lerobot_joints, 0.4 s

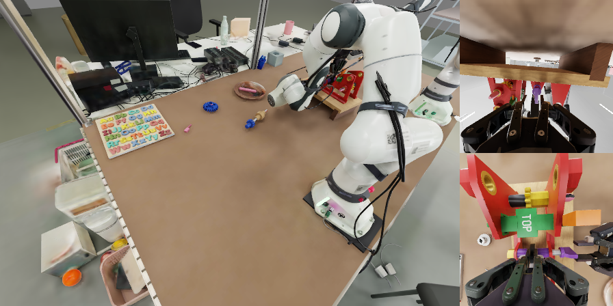R joints 5 25 42 -107 -19 123 -116, 440 -95 149, -7 -2 -100, 13 99 -3, 12. L joints -27 43 2 -113 -108 95 -28, 455 20 130, -13 -99 3, 99 -13 -9, 35. Camera 4 1086 669, 47 -45 -76, -62 -78 7
{"right_j1.pos": 4.8, "right_j2.pos": 25.2, "right_j3.pos": 42.2, "right_j4.pos": -106.5, "right_j5.pos": -18.8, "right_j6.pos": 122.8, "right_j7.pos": -115.6, "right_grip.pos": 14, "left_j1.pos": -27.2, "left_j2.pos": 43.4, "left_j3.pos": 1.7, "left_j4.pos": -112.8, "left_j5.pos": -107.8, "left_j6.pos": 94.6, "left_j7.pos": -27.9, "left_grip.pos": 40}

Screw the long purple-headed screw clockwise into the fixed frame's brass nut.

{"right_j1.pos": 4.8, "right_j2.pos": 25.2, "right_j3.pos": 42.2, "right_j4.pos": -106.5, "right_j5.pos": -18.8, "right_j6.pos": 122.8, "right_j7.pos": -115.6, "right_grip.pos": 0, "left_j1.pos": -28.3, "left_j2.pos": 43.8, "left_j3.pos": 1.9, "left_j4.pos": -111.2, "left_j5.pos": -107.8, "left_j6.pos": 97.4, "left_j7.pos": -29.1, "left_grip.pos": 40}
